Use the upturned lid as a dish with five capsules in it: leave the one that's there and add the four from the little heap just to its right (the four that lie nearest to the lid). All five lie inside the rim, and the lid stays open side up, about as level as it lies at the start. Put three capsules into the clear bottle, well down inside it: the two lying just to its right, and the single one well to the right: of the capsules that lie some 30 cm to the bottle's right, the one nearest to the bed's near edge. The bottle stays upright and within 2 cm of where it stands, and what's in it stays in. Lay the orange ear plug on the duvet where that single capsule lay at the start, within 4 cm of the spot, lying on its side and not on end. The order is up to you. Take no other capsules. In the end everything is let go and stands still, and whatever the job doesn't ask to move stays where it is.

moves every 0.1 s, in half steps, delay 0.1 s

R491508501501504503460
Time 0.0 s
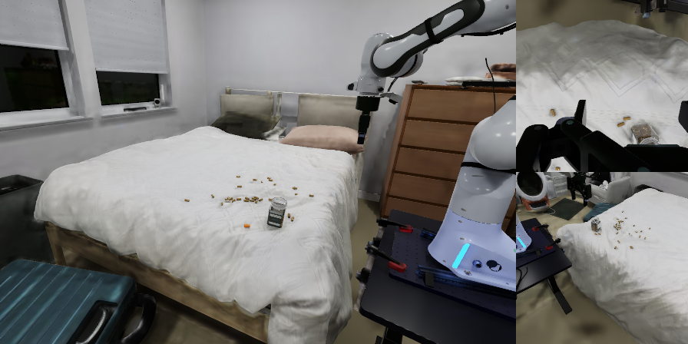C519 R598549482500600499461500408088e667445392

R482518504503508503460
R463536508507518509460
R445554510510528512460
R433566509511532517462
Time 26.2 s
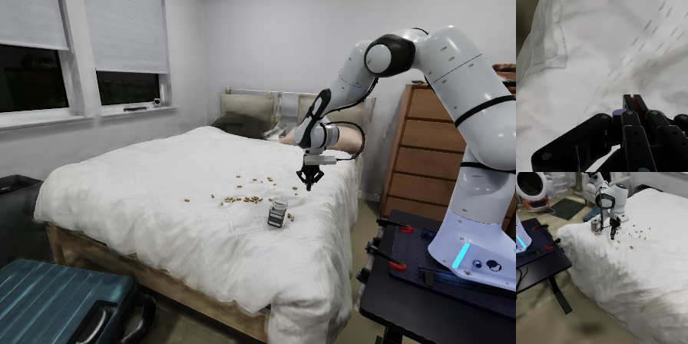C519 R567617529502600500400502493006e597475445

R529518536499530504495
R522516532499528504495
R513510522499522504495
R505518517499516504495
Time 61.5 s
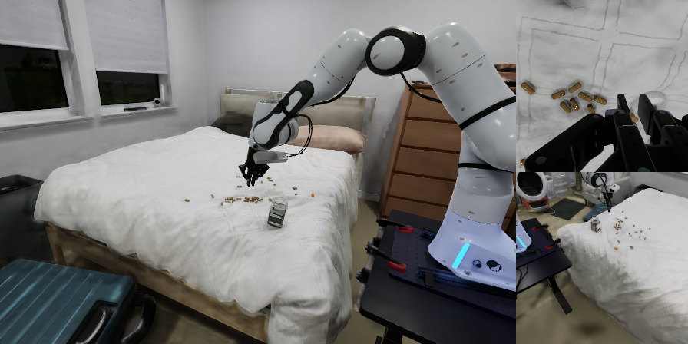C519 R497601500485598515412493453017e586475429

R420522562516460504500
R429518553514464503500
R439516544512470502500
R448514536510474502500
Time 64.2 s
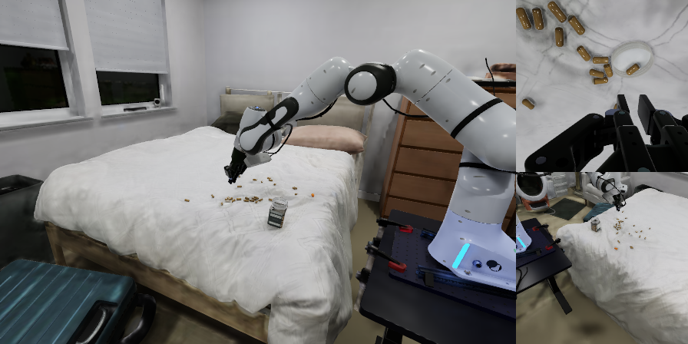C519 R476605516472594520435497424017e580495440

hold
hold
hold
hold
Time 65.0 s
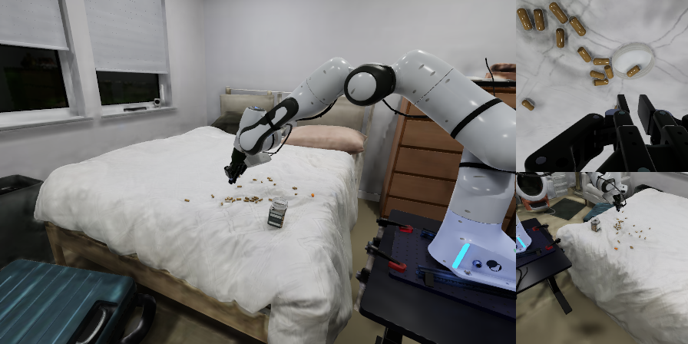C519 R476606516473594520436497423017e580496440

R493514514508502503518
R484532531515506506516
R476546547522510510506
R470560559529514513500
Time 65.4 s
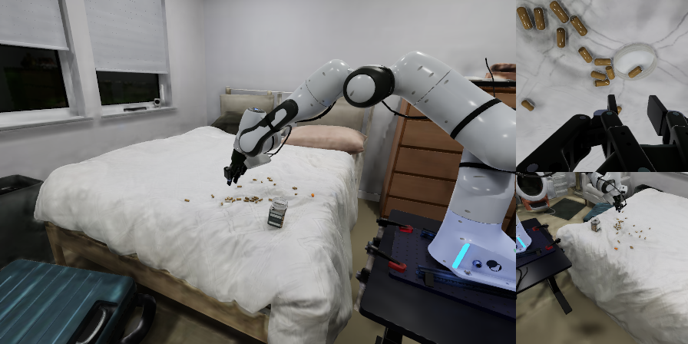C519 R475608517472594521436499423036e579498440

R465564562531514514500
R466548547526512512500
R465538543523510513500
R466526541523510513500
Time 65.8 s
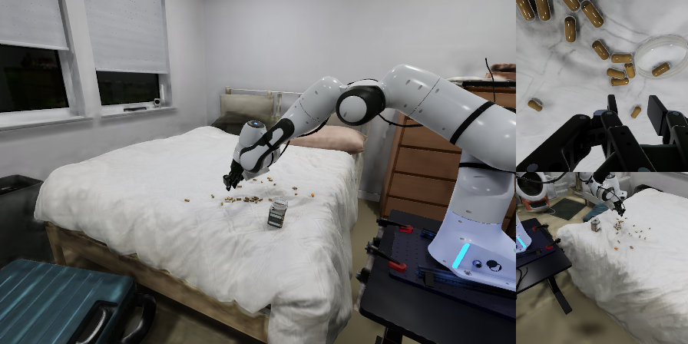C519 R473617524470590532433504426036e576508440

R470520542521510512500
R473514533517510511500
R474514524516508510500
R476510519512506509500
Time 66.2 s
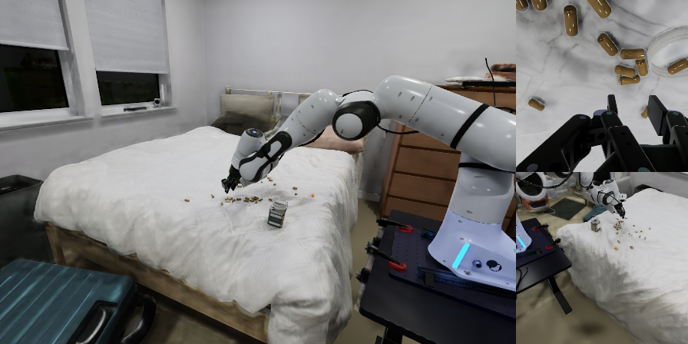C519 R471622528469587539431507428036e574517440

R479510516512504509500
R482510515510504508500
R484506513510504508500
R485506512508504507500
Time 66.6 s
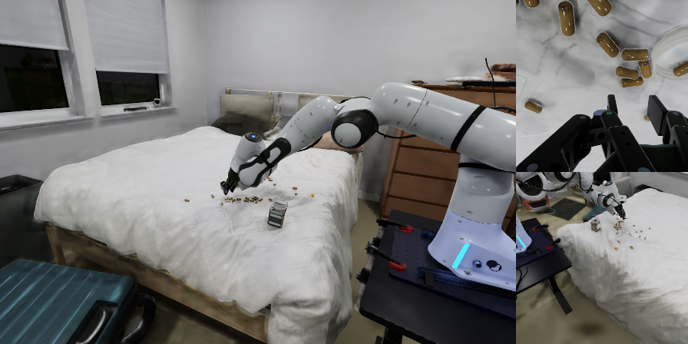C519 R470625529468586541430508429036e574522440

R486506510508504507500
R486504510506504507500
R488500508506504507500
R488496508506506507500
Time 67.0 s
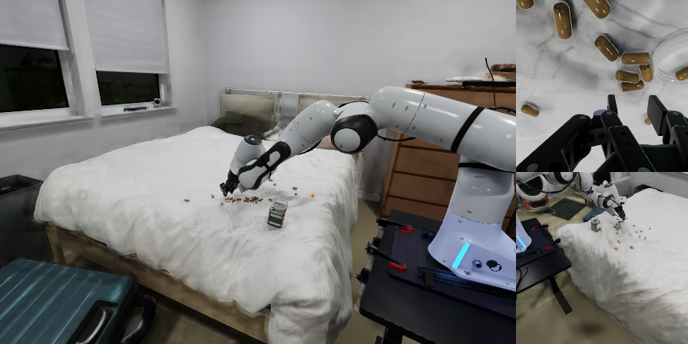C519 R469626530468585542430509429036e574524440

R491494507506506507500
R493492508506504507500
R493492506505504504500
R492492505505504504500
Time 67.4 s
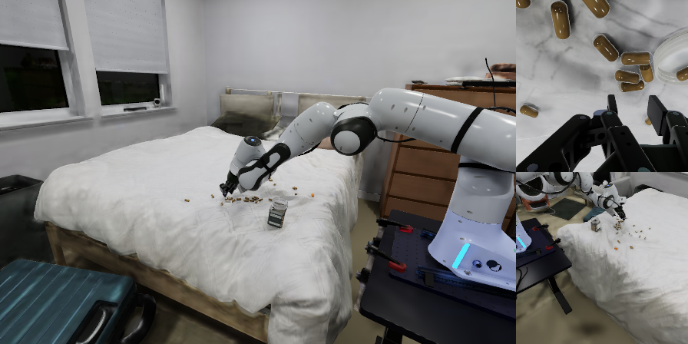C519 R469627530468585542430508429036e574526440

R492492505505504504500
R493492506505504504500
R496494505505504504500
R496494505505504504500
R496494505505504504500
R496494505505504504500
R496494505505504504500
R496494505505504504500
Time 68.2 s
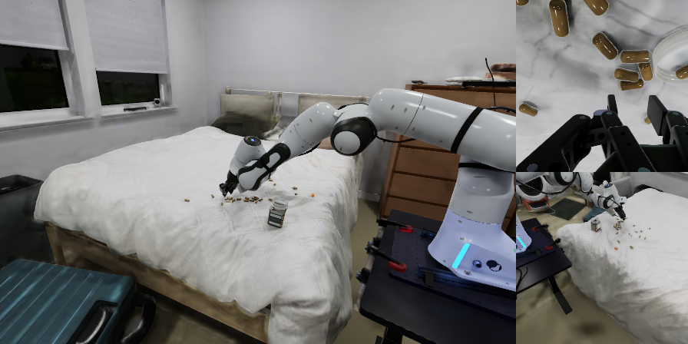C519 R469627530468585542430508429036e574526440

R494494504505504504500
R496496500
R496498499
hold
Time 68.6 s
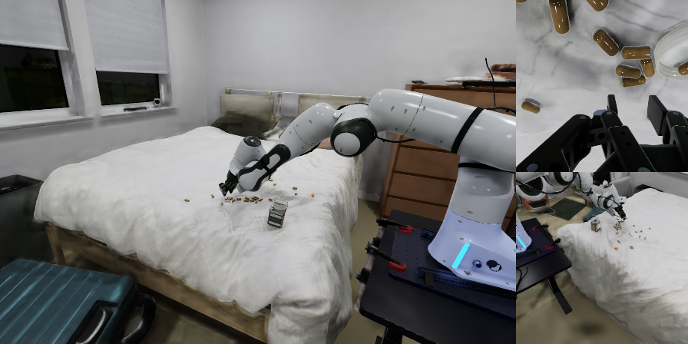C519 R468626531467584544429509431036e574526439

hold
hold
hold
hold
hold
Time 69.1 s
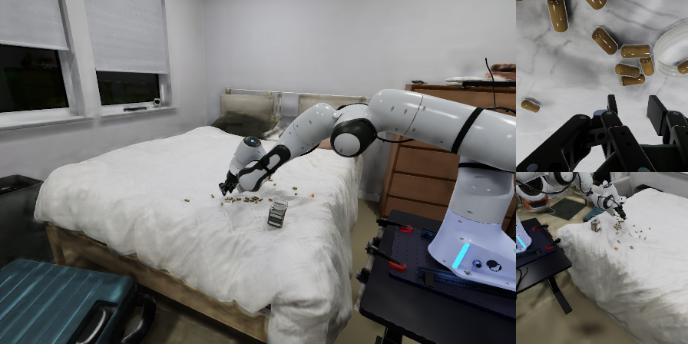C519 R468626531467583545428509431036e574526439

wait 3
R503510499
R503518499
R503518499
R500520500
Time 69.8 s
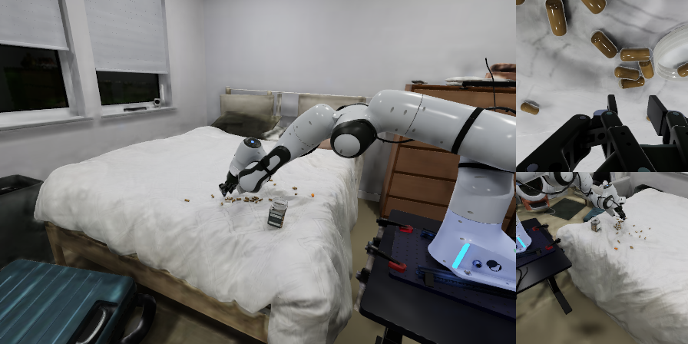C519 R468627531467583545428509431036e574527439

R497518501
R495518502
R494516504
R494516504
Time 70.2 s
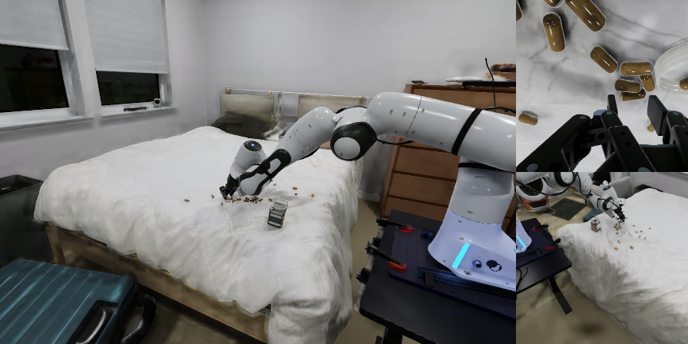C519 R469630530468583545428509431036e574529439

R494516504
R493512506
R496508505
R498508506
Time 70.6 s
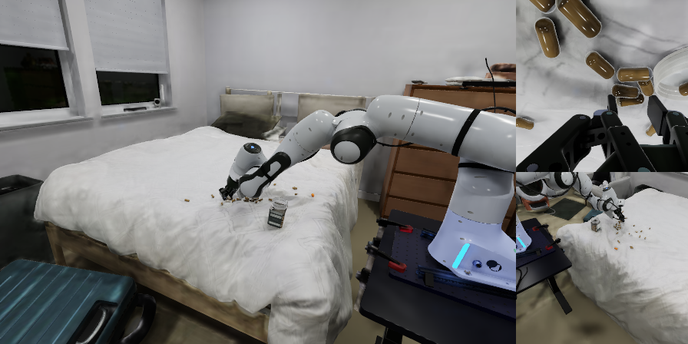C519 R468632530467583545428509431036e574531439

R500508506
R500508504
R500508504
R502506505
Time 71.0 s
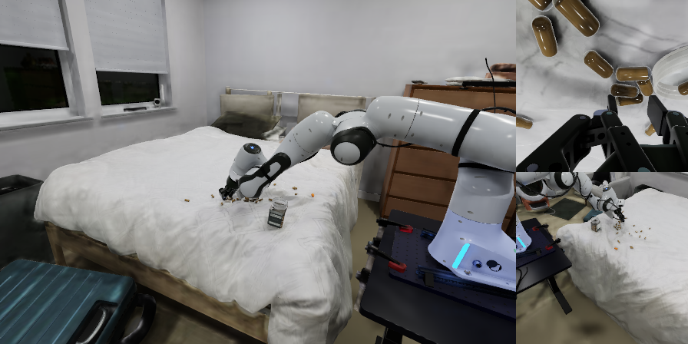C519 R468632530467583545429509431036e574532439

R502506505
R502506505
R502506505
R502506505
R502506505
R502506505
R503508503
R504508501
R504508501
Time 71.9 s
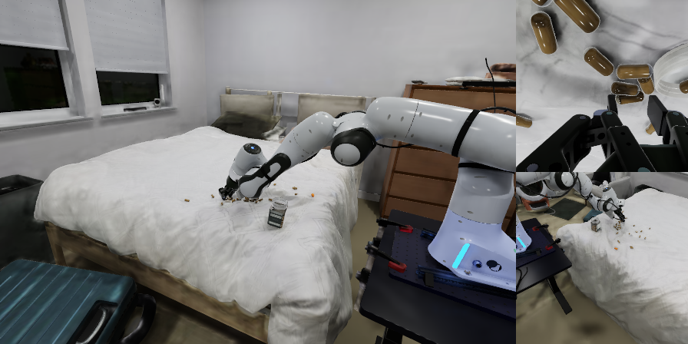C519 R467632531466582546429509431036e575533439

R506508500
R506508500
R506508500
R506508500
R506508500496500499464
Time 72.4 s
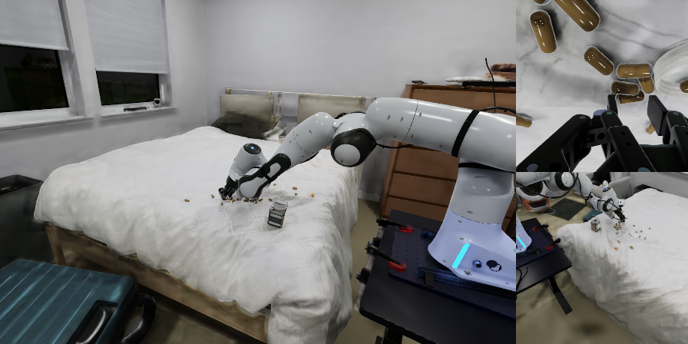C519 R467632531466582546429509431036e575533439

R506508500496500499464
R507508498496500499467
R504508495497500497474
R505508493497500497474
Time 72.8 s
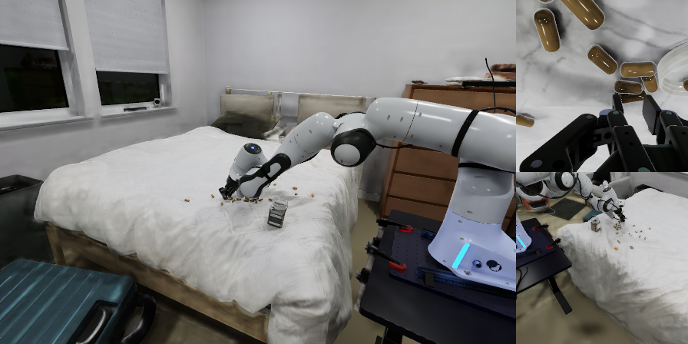C519 R468632531466582546428509431026e575533440

R505508493497500497474
R505508493
R505508493
R505508493
R505508493
R505496493
R507484492
R511460481496498499490
R514434469494494500490
R515424448490488505490
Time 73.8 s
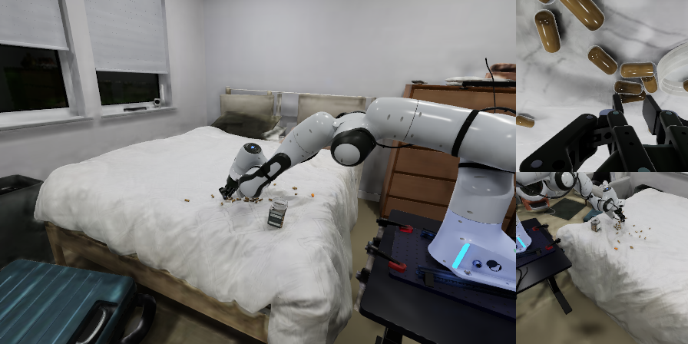C519 R468631531466583545428508431026e575531440

R514422433489482507490
R517434432489482507490
R519446430490482505490
R520456435492482505490
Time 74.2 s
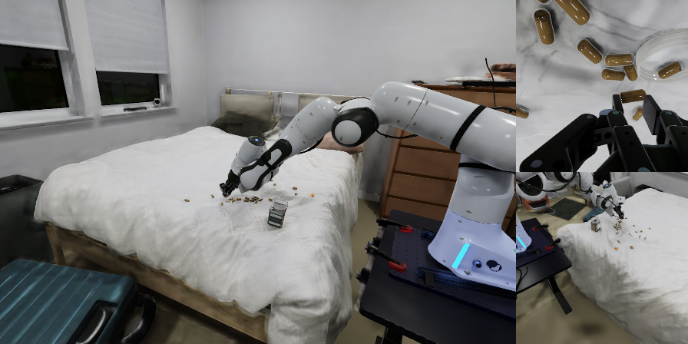C519 R468625525462584539431502428026e575520440

R518460440493484506490
R516462451496486505490
R515464465499488504490
R511468470500488504490
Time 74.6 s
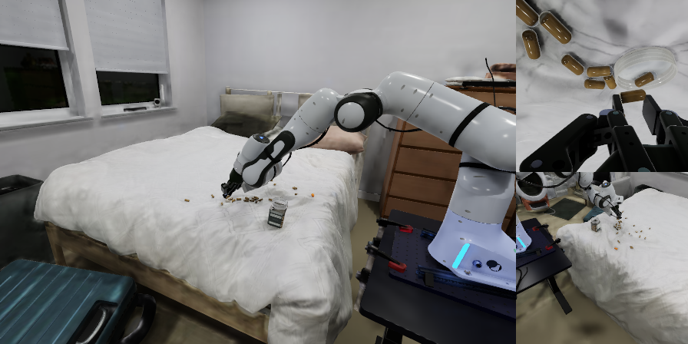C519 R469624519459585533434497425026e576513442

R510472474500490504490
R509474476502490505490
R506480483502492505490
R502482488503492503490
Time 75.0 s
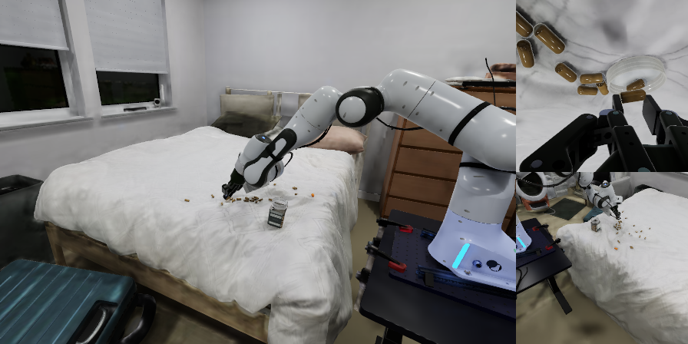C519 R470624516457585530437495423026e577511443

R501482492505494504490
R500478494505494504490
R500478496505494504490
R500478496505494504490
R501476496505494504490
R501476496505494504490
R501476496505494504490
R501476496505496504490
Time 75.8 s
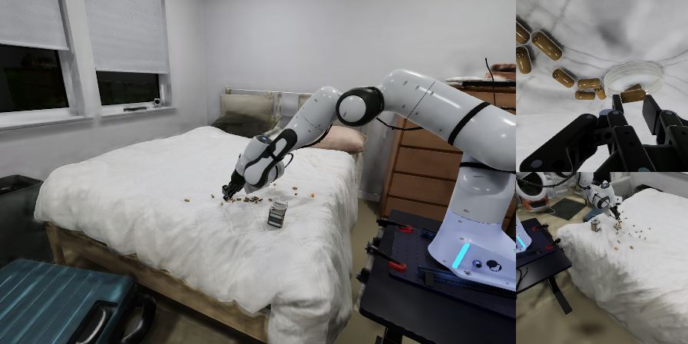C519 R470625515457586529437494422026e578511444

R500476496505496504490
R500476496505496504490
R500476496505496504490
R500476496505496504490
R500476496505496504490
R501478496506496502490
R504482495
R504486495
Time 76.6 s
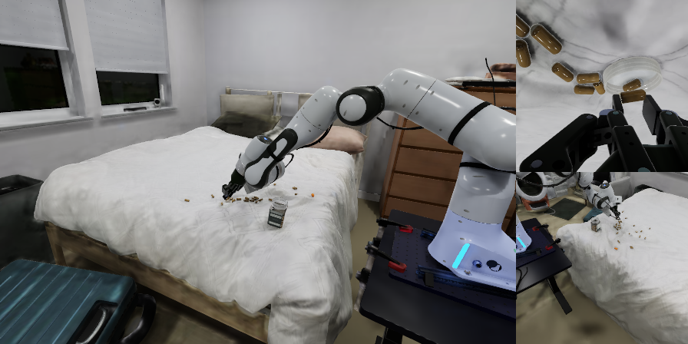C519 R470624515455584530438495422026e578510444

R504490495
R503492497
R503494497
R503494499
